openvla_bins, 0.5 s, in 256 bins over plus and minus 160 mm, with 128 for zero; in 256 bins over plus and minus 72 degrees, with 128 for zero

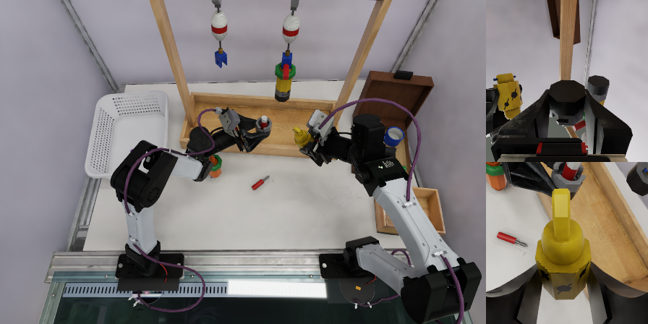R 175 -54 839, -71 -31 63, 50 -85 15, 44. L 57 -103 928, 90 -43 -2, -37 -80 47, 47. Camera 948, -2 -50 -87

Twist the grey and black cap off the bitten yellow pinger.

161 190 144 109 169 63 86 128 128 128 128 128 128 92
